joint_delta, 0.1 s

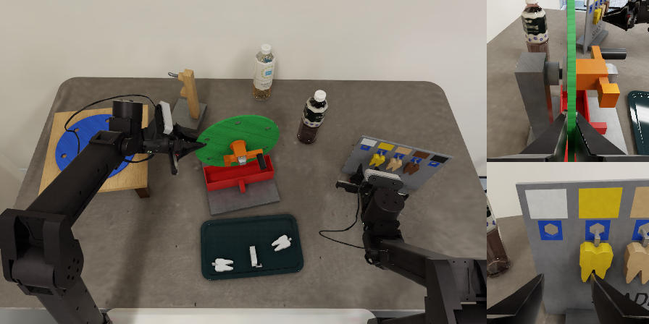R joints 0 88 24 51 10 6, 408 -336 130, 95 -18 -26, -20 -98 -6, 39. L joints -7 107 83 -23 60 45, 431 97 208, 21 -90 -38, -97 -23 1, 5. Camera 1 3 873, 50 -1 -87, 0 -100 1

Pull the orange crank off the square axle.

R585477479515591447499 L500500500500500500495
